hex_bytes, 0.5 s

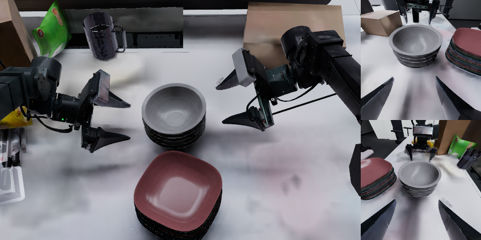R 82 604 495, -89 46 -6, -9 -5 99, 87. L -134 648 485, 90 43 7, 8 -2 -100, 87. Camera 708, -1 80 60, 100 2 0

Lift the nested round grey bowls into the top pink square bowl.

65582B8C3801813866019800800800800800800000
